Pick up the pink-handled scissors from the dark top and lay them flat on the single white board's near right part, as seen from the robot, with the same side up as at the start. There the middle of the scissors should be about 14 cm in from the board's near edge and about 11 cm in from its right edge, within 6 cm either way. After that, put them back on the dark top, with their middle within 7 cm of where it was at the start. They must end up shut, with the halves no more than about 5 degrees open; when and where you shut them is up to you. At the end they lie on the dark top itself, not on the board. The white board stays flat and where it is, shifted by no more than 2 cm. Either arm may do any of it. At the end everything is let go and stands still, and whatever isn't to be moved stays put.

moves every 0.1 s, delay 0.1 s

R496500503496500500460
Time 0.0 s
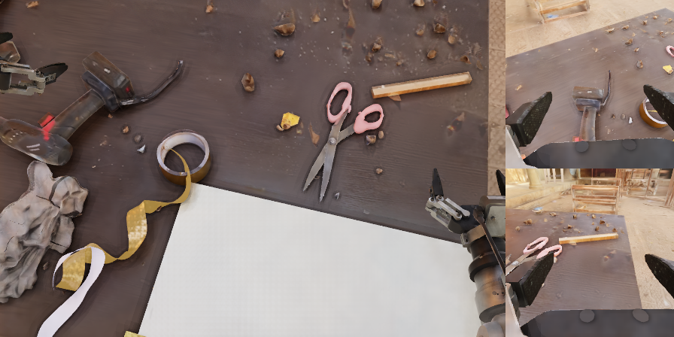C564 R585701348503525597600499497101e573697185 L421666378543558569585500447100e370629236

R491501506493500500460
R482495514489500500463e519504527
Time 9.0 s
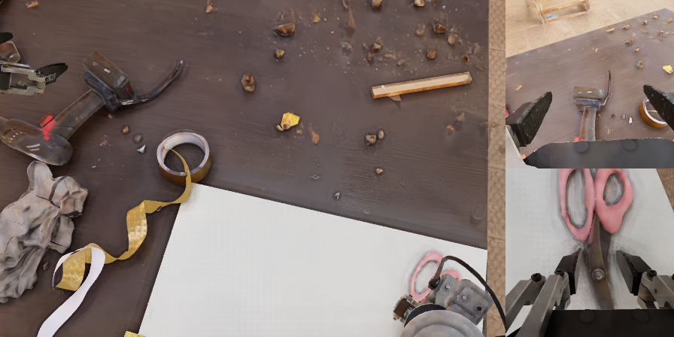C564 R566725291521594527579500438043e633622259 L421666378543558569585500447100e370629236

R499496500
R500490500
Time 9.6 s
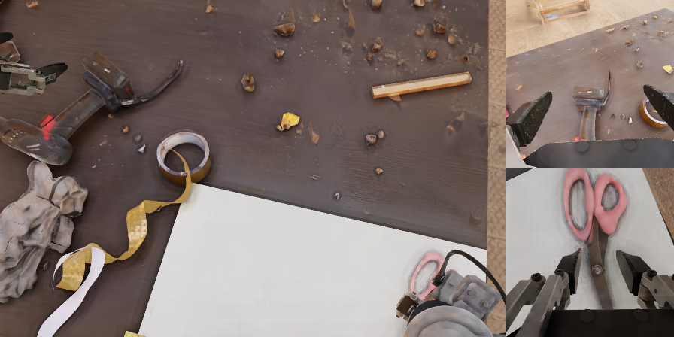C564 R565719291521594526579500438045e634618258 L421666378543558569585500447100e370629236

R499491502501500500507
R499497501
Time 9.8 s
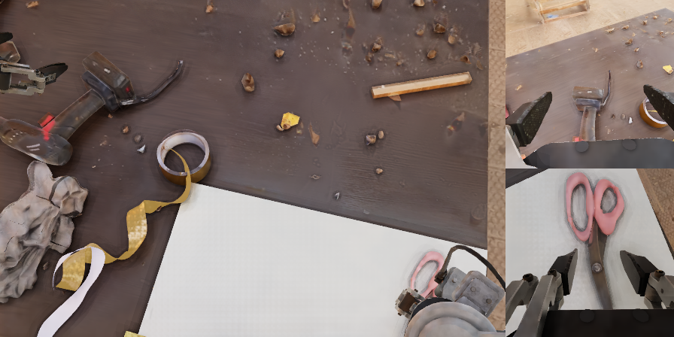C564 R565716291521594526579500438053e633615258 L421666378543558569585500447100e370629236

hold
hold
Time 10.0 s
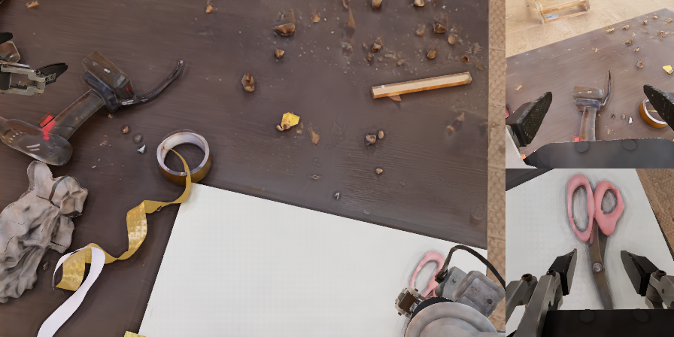C564 R565716291521594526579500438053e633615259 L421666378543558569585500447100e370629236

hold
R500505500
R500511499
R500516499
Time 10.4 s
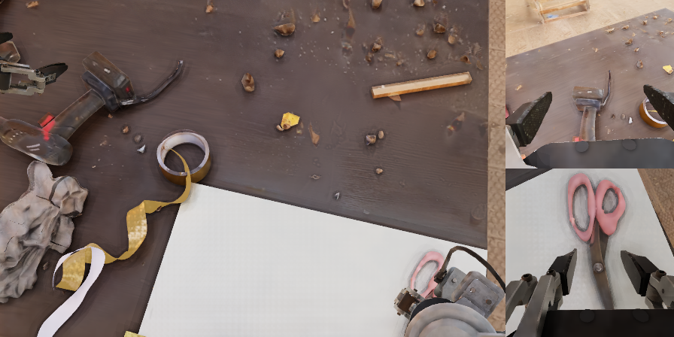C564 R565717291521594527579500438053e633615259 L421666378543558569585500447100e370629236

R500519499e494505510
R501517499e494503509
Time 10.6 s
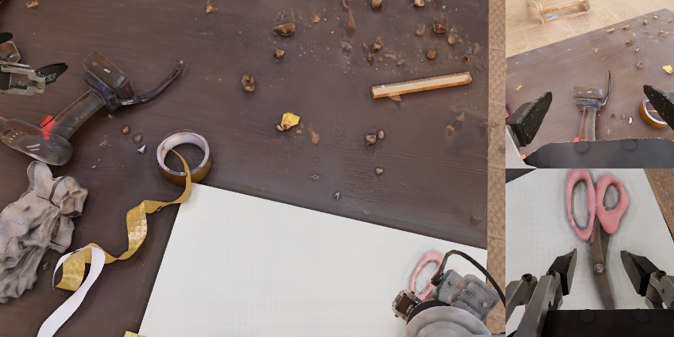C564 R565720291521594527579500438053e632616260 L421666378543558569585500447100e370629236

R502513499
R501509500
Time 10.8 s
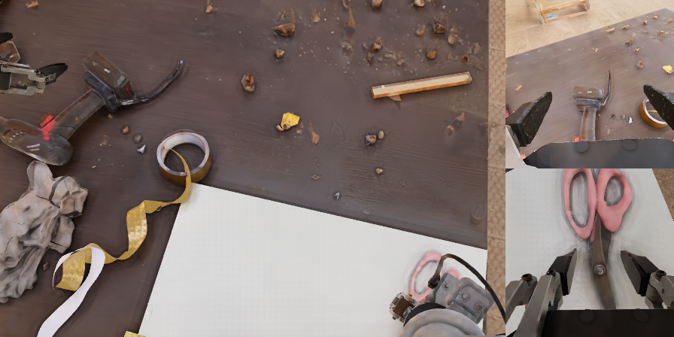C564 R565723291521594527579500438053e631617262 L421666378543558569585500447100e370629236

R501506500
R501503500500501500492
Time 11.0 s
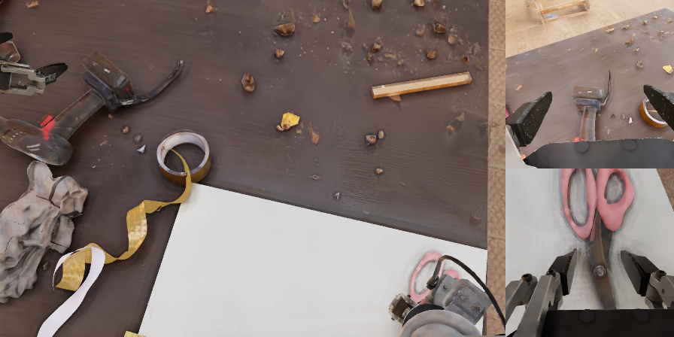C564 R565724291521594527579500438053e631617262 L421666378543558569585500447100e370629236

R500502500500501500492
R500501500500500500494
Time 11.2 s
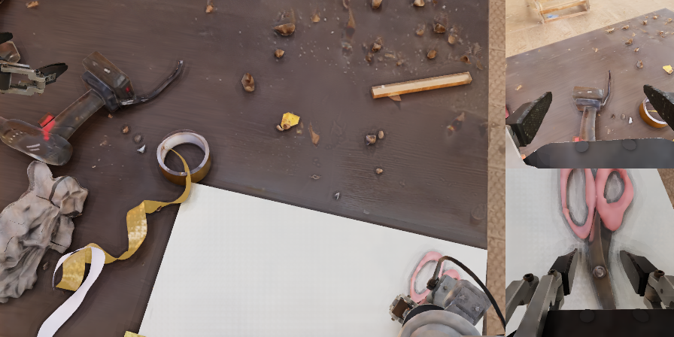C564 R565725291521594527578500438049e631618262 L421666378543558569585500447100e370629236

hold
hold
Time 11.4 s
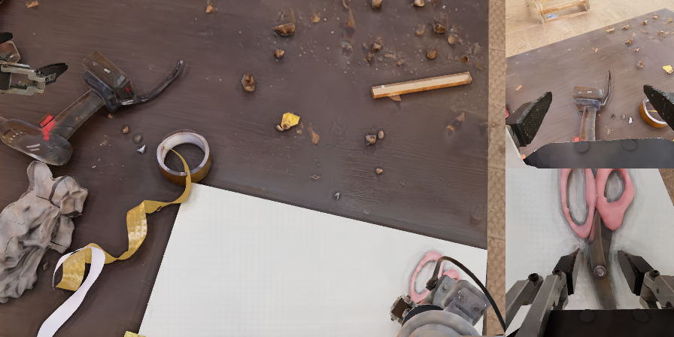C564 R565725291521594526578500438046e631618262 L421666378543558569585500447100e370629236

hold
hold
R501500500500500500460
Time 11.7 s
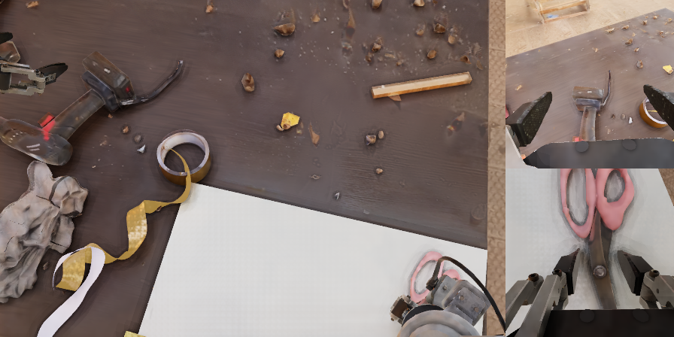C564 R565725291521594526578500438046e631618262 L421666378543558569585500447100e370629236

R500500501500500500460
R500500501500500500466
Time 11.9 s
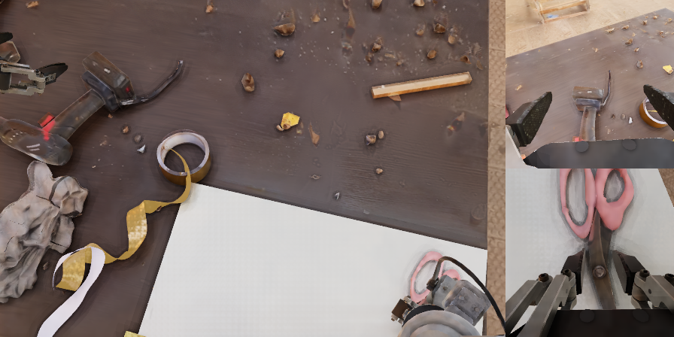C564 R565725291521594526578500438030e631618262 L421666378543558569585500447100e370629236

R500500500500500500476
R500500500500500500476
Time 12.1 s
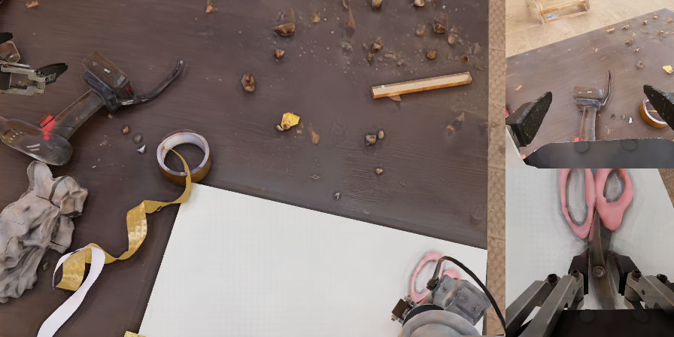C564 R565725291521594526578500438025e631618262 L421666378543558569585500447100e370629236

R500499500500500500476
R500494500
R500489500
R499480502
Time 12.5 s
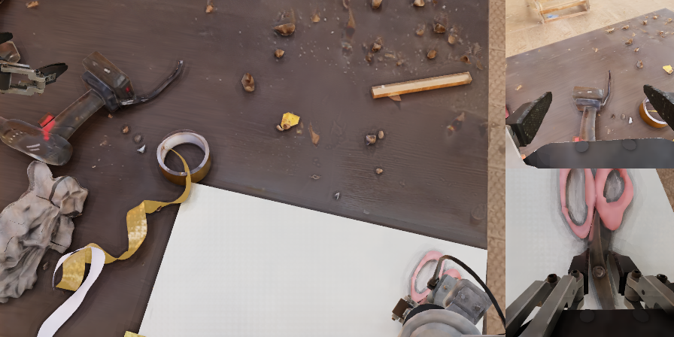C564 R565724291521594526578500438025e631617262 L421666378543558569585500447100e370629236

R499474503
R497476508
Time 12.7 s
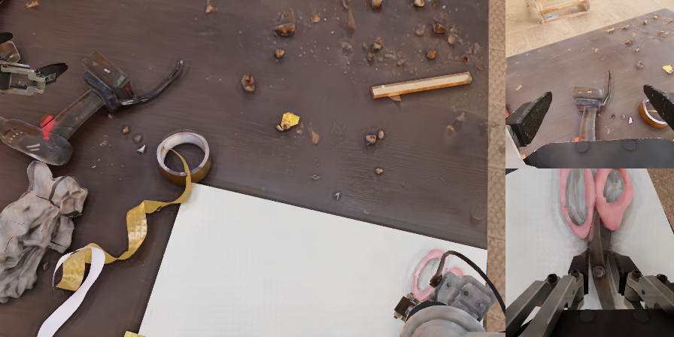C564 R565720291521594526578499438025e632615261 L421666378543558569585500447100e370629236

R497482510
R498491507
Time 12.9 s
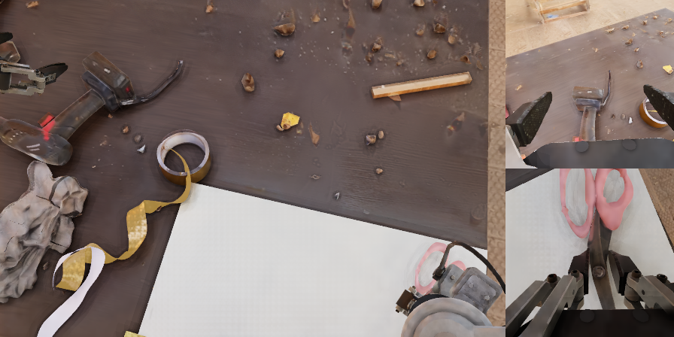C564 R564716292521594526578500438025e632613260 L421666378543558569585500447100e370629236

R500497503
hold
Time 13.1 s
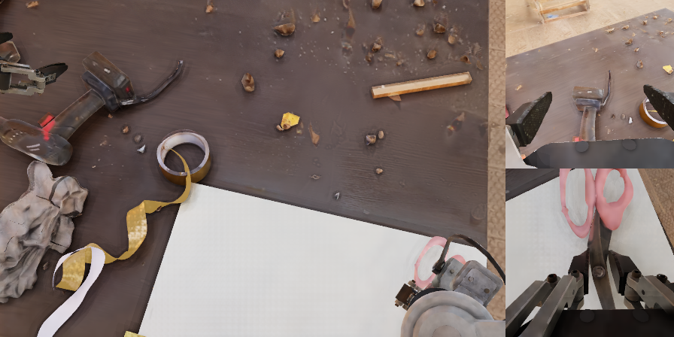C564 R564714294521594527578500438025e632612261 L421666378543558569585500447100e370629236

hold
R498500507
R497500513
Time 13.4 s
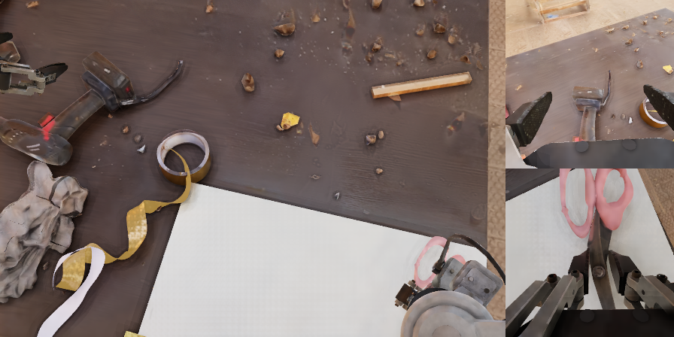C564 R564714294521594526578500438025e632612261 L421666378543558569585500447100e370629236

R493500528
R490501537
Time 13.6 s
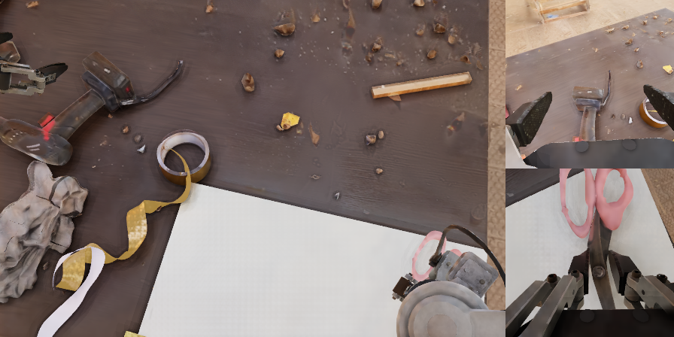C564 R563714296521594526579500438025e631612262 L421666378543558569585500447100e370629236

R487500550501498500490
R486500557501496500490
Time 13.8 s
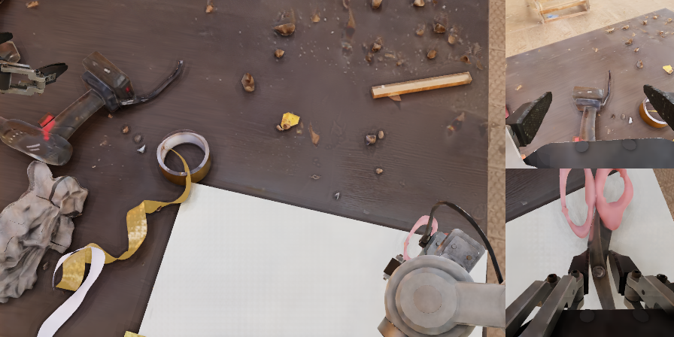C564 R561715303521594526579500438025e628612266 L421666378543558569585500447100e370629236

R486500561501495500490
R486501560501496500490
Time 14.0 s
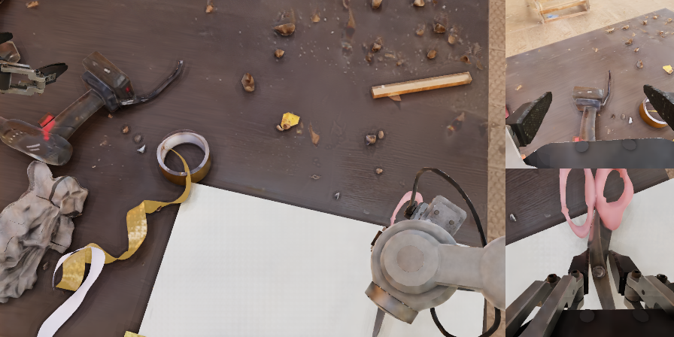C564 R557715316520594527582500443025e623612271 L421666378543558569585500447100e370629236

R486501560501496500490e480514520
R486501560500496500490e480518519
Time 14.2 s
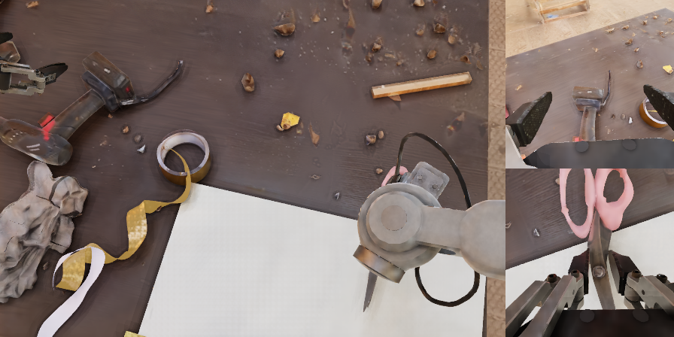C564 R553715328518594528584500446025e619613276 L421666378543558569585500447100e370629236

R487501559500497500490
R487501559500497500490
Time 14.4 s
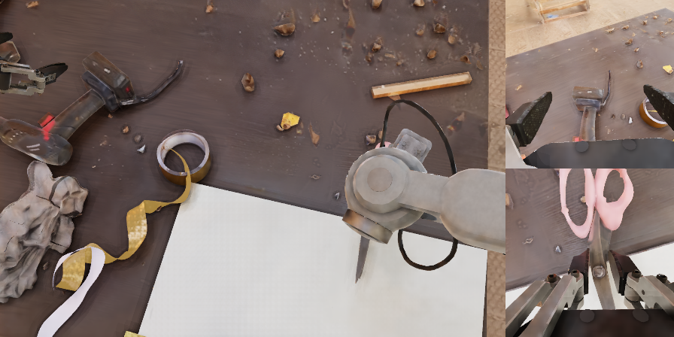C564 R549715339518594529586499449025e615617280 L421666378543558569585500447100e370629236

R487501559501496500490
R487502560501496500490e472520518
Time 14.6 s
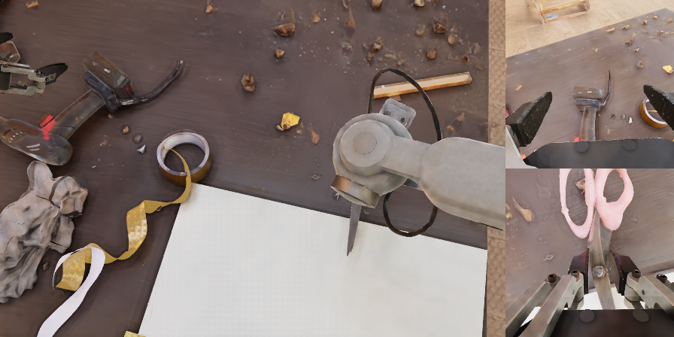C564 R546715351516594529588499453025e609618284 L421666378543558569585500447100e370629236

R489508555500497500490e472526516
R489514549499498501490
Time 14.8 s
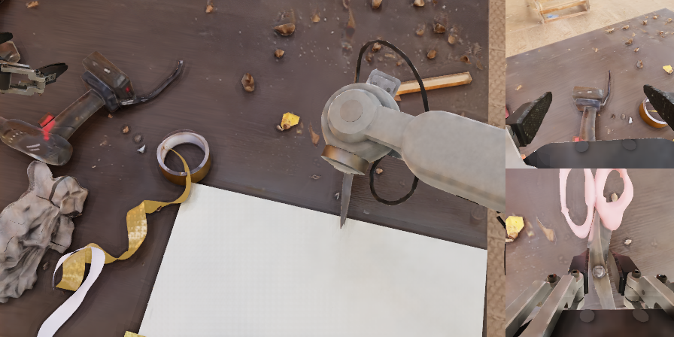C564 R542716363515594531590499457025e603621288 L421666378543558569585500447100e370629236

R493520538
R496523531e476524508
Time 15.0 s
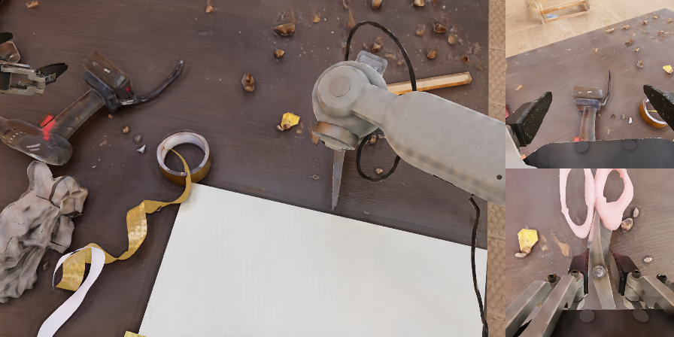C564 R539719371514594530591500458025e597625290 L421666378543558569585500447100e370629236

R500524517e485526503
R499523507
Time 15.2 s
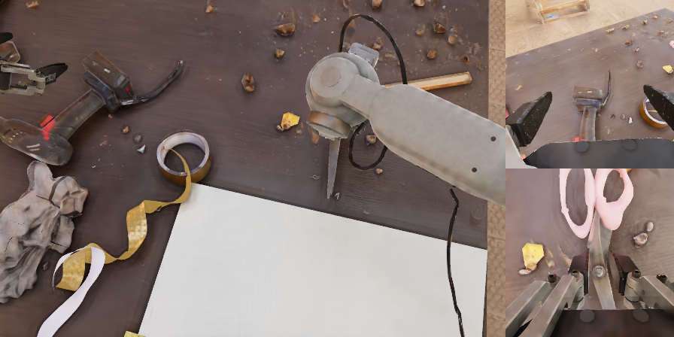C564 R538723377515594531591499458025e592629292 L421666378543558569585500447100e370629236

R500516503
R499512502
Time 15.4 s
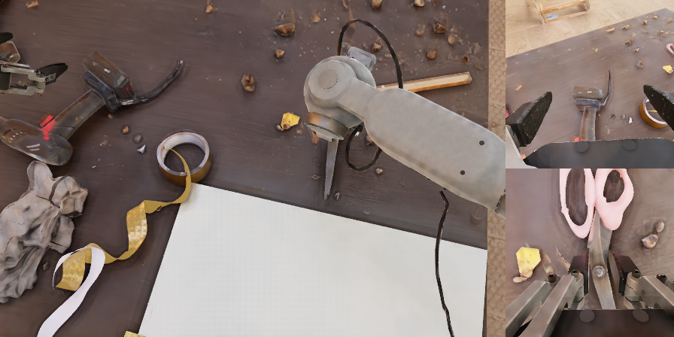C564 R538727378514594530591500458025e591633292 L421666378543558569585500447100e370629236

R500508501
R500505500
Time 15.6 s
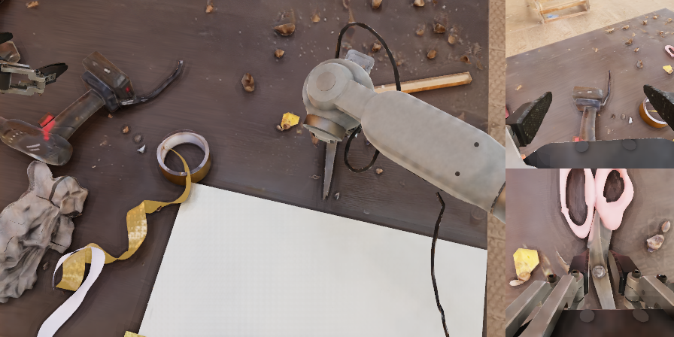C564 R538729378514594530591500458025e590634292 L421666378543558569585500447100e370629236

R500503500501500500520e501508498
R500502500501500500520e501508498
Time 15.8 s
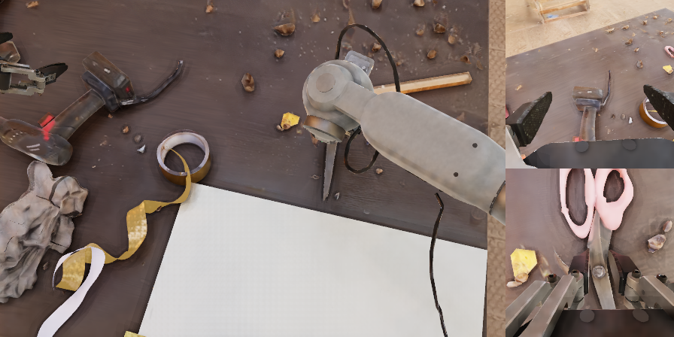C564 R538729379515594531591500458025e590634292 L421666378543558569585500447100e370629236

R499502497499500500517
R500501499499500500506
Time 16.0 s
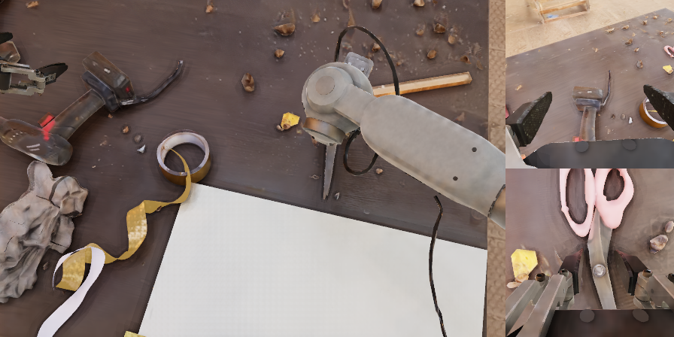C564 R538730379515594531591500458040e590636291 L421666378543558569585500447100e370629236

hold
hold
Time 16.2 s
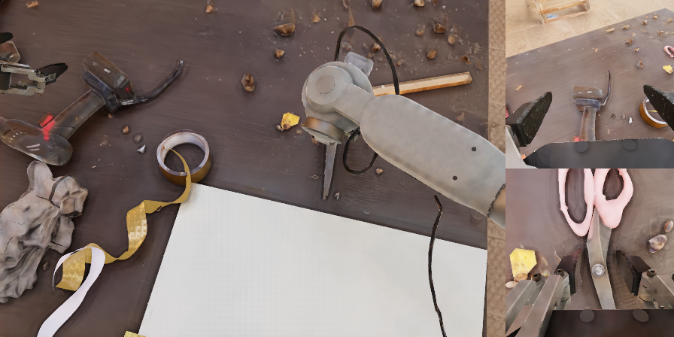C564 R538730379515594531591500458043e590636291 L421666378543558569585500447100e370629236

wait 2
R500495499
R500490499
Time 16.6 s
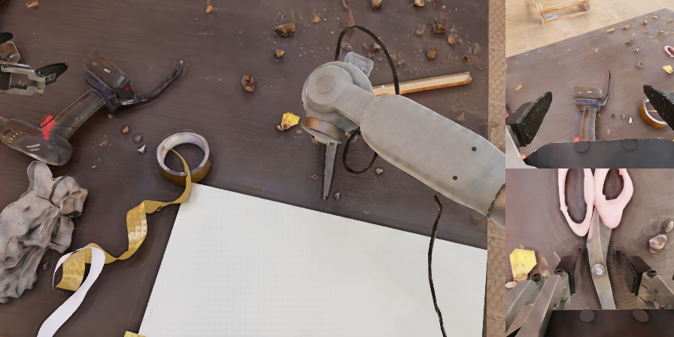C564 R538730378514594530591500458043e590636291 L421666378543558569585500447100e370629236

R501479499
R502472498
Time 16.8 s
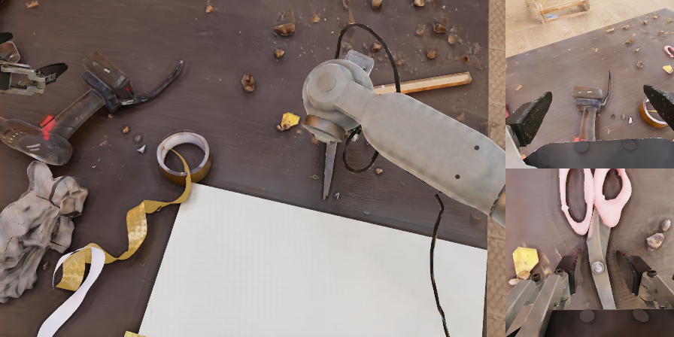C564 R538728378514594530590500457043e591635291 L421666378543558569585500447100e370629236

R503464493501500500540
R504461487501500500540
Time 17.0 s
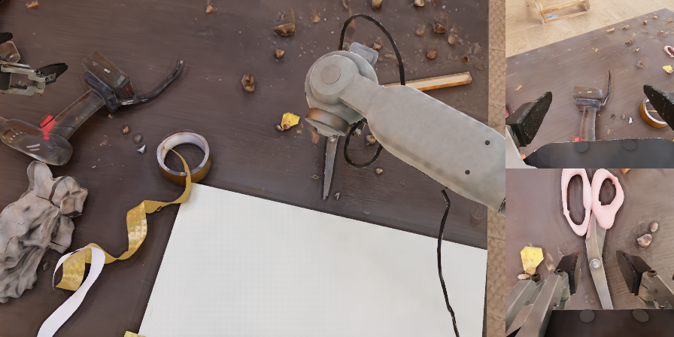C564 R539722377515594530590500457049e593632291 L421666378543558569585500447100e370629236

R504465484501499500540
R503472483501499500527
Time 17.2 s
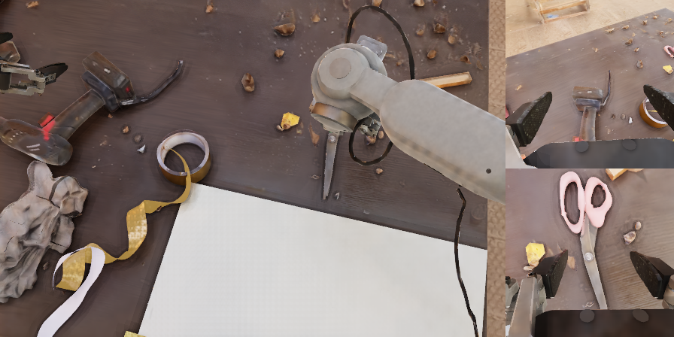C564 R540715374515594530590500457079e597629290 L421666378543558569585500447100e370629236

R503482485500499500515
R502487489500499500506
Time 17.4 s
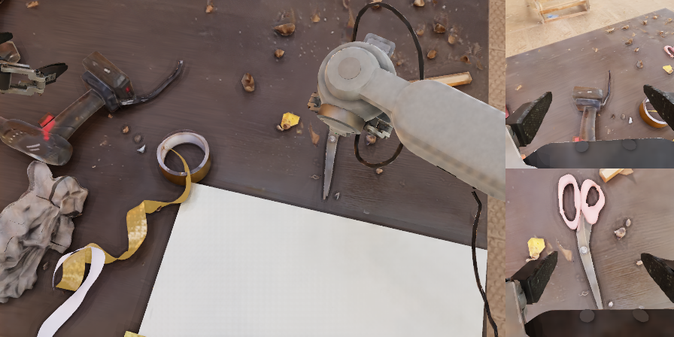C564 R541710371514594531590500457096e600627289 L421666378543558569585500447100e370629236

R501493495
R500497499
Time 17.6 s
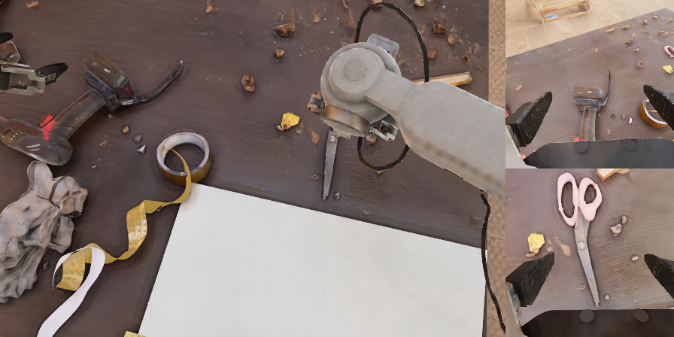C564 R541708369514594531591500458100e601626288 L421666378543558569585500447100e370629236

hold
hold
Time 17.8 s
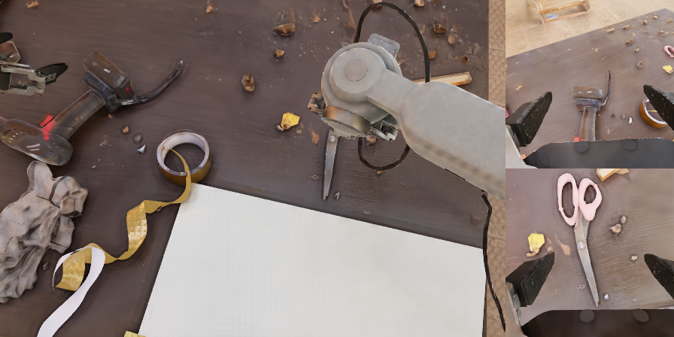C564 R541708369514594531591500458100e602626288 L421666378543558569585500447100e370629236

hold
hold
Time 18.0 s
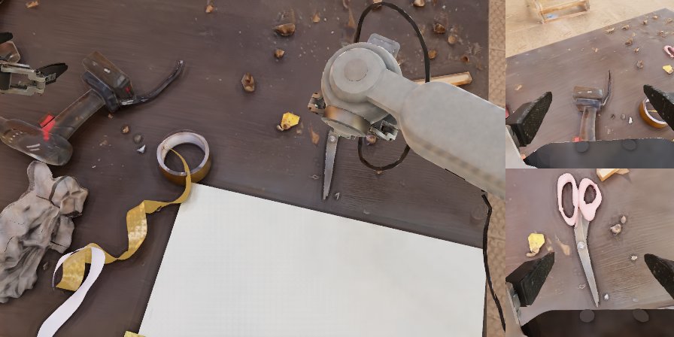C564 R541708369514594531591500458100e602625288 L421666378543558569585500447100e370629236

hold
hold
